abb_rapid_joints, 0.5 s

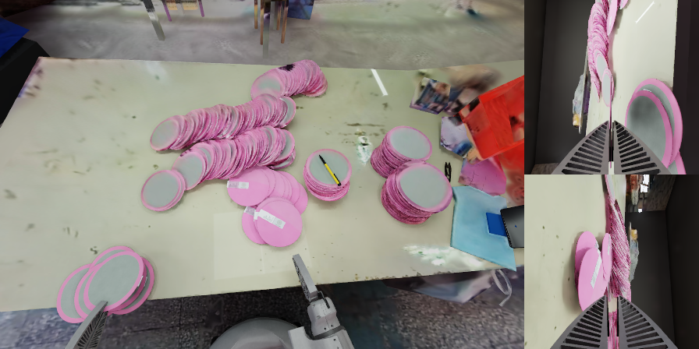R joints -45 -60 -63 -125 -36 -51 -18, 552 -161 109, 96 17 -21, 21 4 98, 12. L joints 99 69 -5 -104 23 -1 22, 510 389 101, 94 -21 -27, -29 -6 -95, 2. Base. Camera 521 -37 777, 44 -8 -89, -14 -99 2
T_ROB_R: MoveAbsJ [-45.2,-60.0,-63.3,-124.8,-36.5,-51.3,-18.3], vmax, fine, tool0;
T_ROB_R: g_MoveTo 12.0;
T_ROB_L: MoveAbsJ [98.5,68.6,-4.6,-104.0,22.8,-1.1,22.4], vmax, fine, tool0;
T_ROB_L: g_MoveTo 2.2;
Set_base [0.0,0.0,0.0];

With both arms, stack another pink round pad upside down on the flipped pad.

T_ROB_R: MoveAbsJ [-45.1,-60.0,-63.3,-124.8,-36.5,-51.3,-18.3], vmax, fine, tool0;
T_ROB_L: MoveAbsJ [89.8,65.5,5.0,-93.9,32.4,-2.5,27.4], vmax, fine, tool0;
T_ROB_L: g_MoveTo 0.0;
Set_base [-0.1,-0.1,0.0];
